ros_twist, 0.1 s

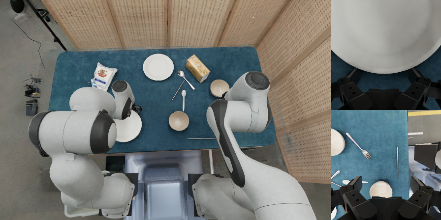R 329 -263 308, 1 0 -100, -100 4 -1, 85. L 443 207 13, 0 0 -100, 31 95 0, 85. Camera 72 4 1107, 32 -1 -95, 1 -100 1

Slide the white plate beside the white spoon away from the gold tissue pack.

right_twist: {linear: {x: 0.000, y: 0.000, z: 0.000}, angular: {x: 0.00, y: 0.00, z: 0.00}}
right_gripper: {position: 0.085}
left_twist: {linear: {x: -0.029, y: 0.009, z: -0.005}, angular: {x: 0.00, y: 0.00, z: 0.00}}
left_gripper: {position: 0.085}
